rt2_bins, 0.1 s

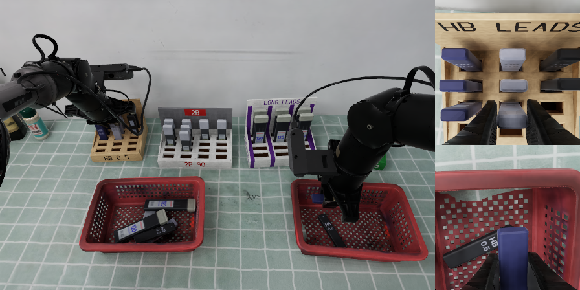R 312 -170 96, 12 0 -99, 99 -8 12, 17. L 538 283 89, 45 2 -89, 4 -100 0, 17. Camera 18 26 553, 68 1 -73, 0 -100 -2

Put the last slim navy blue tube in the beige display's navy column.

0 132 134 130 135 127 105 255 128 127 126 128 128 128 255
